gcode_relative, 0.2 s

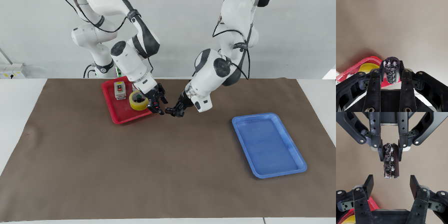R 489 -19 158, 12 48 -87, 97 -25 0, 66. L 499 32 144, -12 -42 -90, 97 -26 -1, 29. Camera 1043 -24 889, -59 3 -81, 2 100 2

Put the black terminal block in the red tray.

T1 G91 G1 X0.4 Y-0.3 Z0.6 A0.0 B0.0 C0.0 S65.8
T2 G91 G1 X0.3 Y-0.6 Z0.6 A0.0 B0.0 C0.0 S0.2
